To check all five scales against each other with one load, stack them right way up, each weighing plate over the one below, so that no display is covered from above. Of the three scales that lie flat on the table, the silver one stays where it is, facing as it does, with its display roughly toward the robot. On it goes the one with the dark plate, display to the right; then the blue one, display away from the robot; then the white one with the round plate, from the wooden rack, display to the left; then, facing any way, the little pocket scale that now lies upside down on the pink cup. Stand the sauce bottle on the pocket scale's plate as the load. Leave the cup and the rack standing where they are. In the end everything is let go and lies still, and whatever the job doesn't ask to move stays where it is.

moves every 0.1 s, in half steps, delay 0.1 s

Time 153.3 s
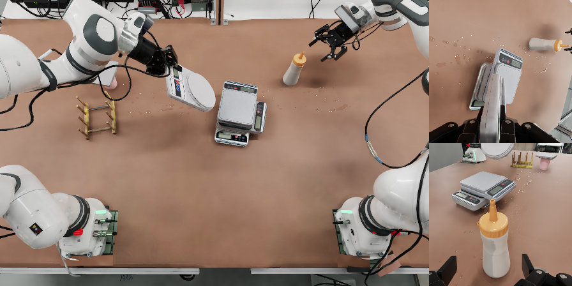C570 R609724429424553463457500590084e669654339 L474690383570571498571430512021e385593284

L606536539498522440490
L604540543498520438490
L600550545498516436490
L598560545498514436490
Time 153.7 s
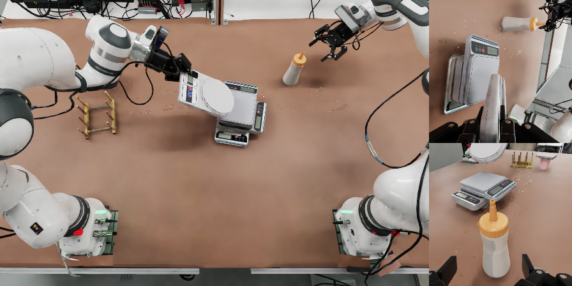C570 R609724429424553463457500590084e669654339 L489699382587546483547412502021e398601300

L592572545500512438490
L588578545500508438490
L572576546500504446490
L556572546500500454490
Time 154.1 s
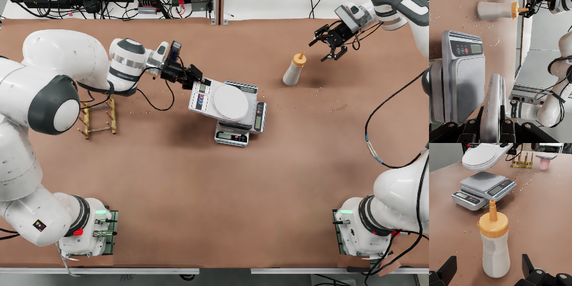C570 R609724429424553463457500590084e669654339 L501714383594524475524403497021e408615316

L538554544500496464490
L528536544498492470490
L518512540496490476490
L514498538496490480490
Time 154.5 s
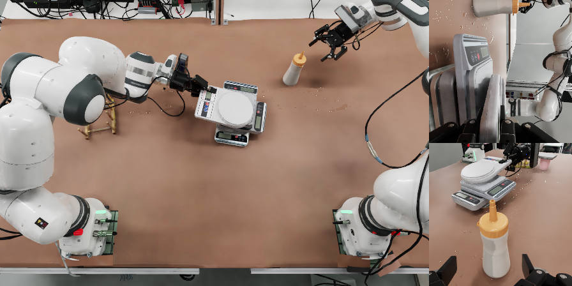C570 R609724429424553463457500590084e669654339 L505725384595514472514401496021e412626325

L510492534496490484490
L510488534496488486490
L508488532496488486490
L508488532496488486490
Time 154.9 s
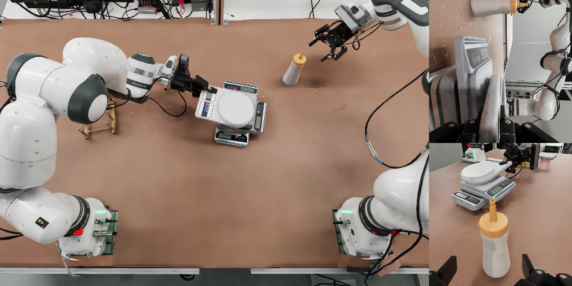C570 R609724429424553463457500590084e669654339 L505726384595513472512401495021e412628327

L508488532496488486490
L508488532494488486490
L506490528494490488490
L504490520496494492490
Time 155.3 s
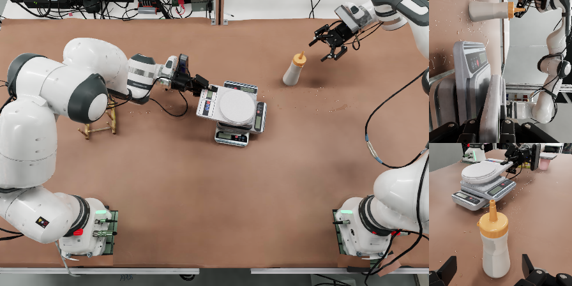C570 R609724429424553463457500590084e669654339 L506725387597509476509400497021e412629328

L502490510
L502490502
L502492496
L502496494
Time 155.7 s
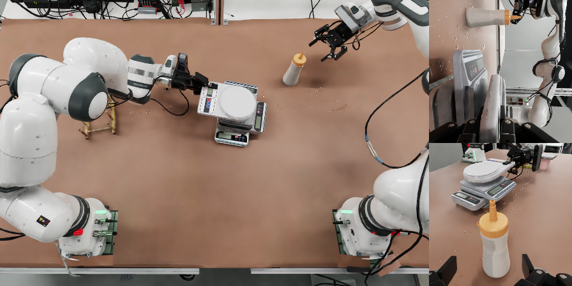C570 R609724429424553463457500590084e669654339 L506724389597507477506400498021e411631329

L500498494
L498498496
L498498496
L498498496
L498502498
L498504498500500500490
L496512500500500496490
L496520502500500494490
L496526504500500490490
L496530508500500490490
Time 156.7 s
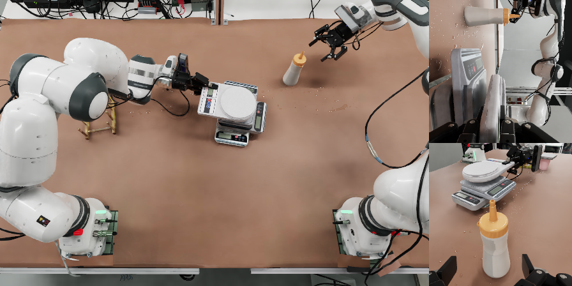C570 R609724429424553463457500590084e669654339 L506725388597505476505400498021e411632330

L498528510500500490490
L500520512502500494490
L502512510
L504506508
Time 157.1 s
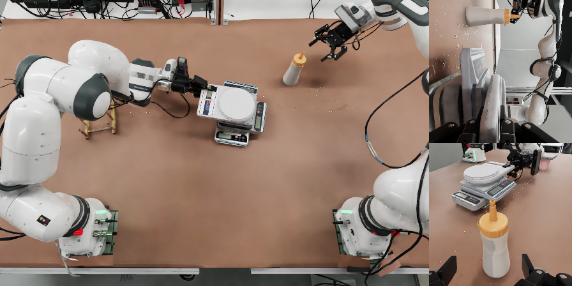C570 R609724429424553463457500590084e669654339 L505728389597502476502400498021e411635332

L504502506
L502508506
L502512506
L500520506
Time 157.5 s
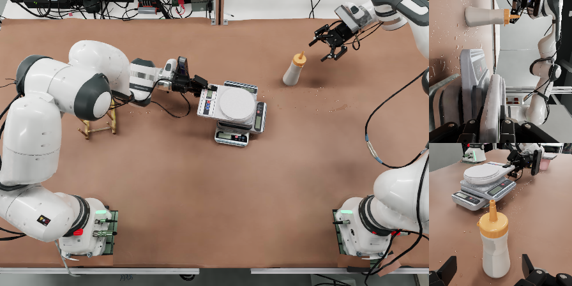C570 R609724429424553463457500590084e669654339 L505728389597502476502400498021e411635332

L500524504
L500520504
L502516504500500498531
L502514504502500498531
